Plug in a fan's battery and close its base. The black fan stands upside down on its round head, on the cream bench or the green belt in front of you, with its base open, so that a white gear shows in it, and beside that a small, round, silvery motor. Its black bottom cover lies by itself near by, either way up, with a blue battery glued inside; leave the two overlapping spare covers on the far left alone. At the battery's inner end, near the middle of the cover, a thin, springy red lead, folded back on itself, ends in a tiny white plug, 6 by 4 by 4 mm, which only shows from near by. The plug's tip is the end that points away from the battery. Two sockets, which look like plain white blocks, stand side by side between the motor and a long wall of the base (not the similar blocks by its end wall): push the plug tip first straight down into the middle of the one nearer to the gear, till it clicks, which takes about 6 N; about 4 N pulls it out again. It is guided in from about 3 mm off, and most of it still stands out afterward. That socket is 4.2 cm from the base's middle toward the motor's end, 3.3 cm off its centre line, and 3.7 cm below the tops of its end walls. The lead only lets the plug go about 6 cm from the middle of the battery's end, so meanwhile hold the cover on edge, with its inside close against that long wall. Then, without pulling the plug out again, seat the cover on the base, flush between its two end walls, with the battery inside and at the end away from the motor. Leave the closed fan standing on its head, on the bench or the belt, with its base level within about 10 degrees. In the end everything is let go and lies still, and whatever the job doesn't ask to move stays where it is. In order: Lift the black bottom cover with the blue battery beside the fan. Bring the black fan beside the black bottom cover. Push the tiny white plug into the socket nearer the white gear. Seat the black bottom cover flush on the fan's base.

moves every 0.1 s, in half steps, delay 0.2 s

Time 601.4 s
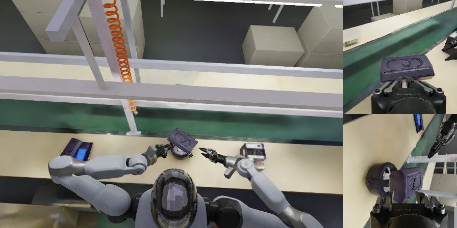C558 R550801364429549550462413531051e644734250 L505793372558558558571500429012e373736314

hold
hold
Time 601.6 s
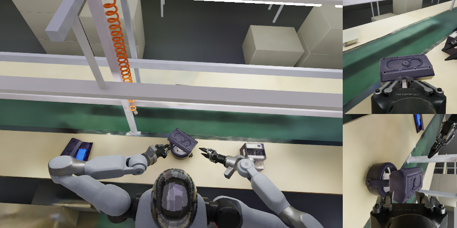C558 R550801364429549550462413531051e644734250 L505793372558558558571500429012e373736314

done
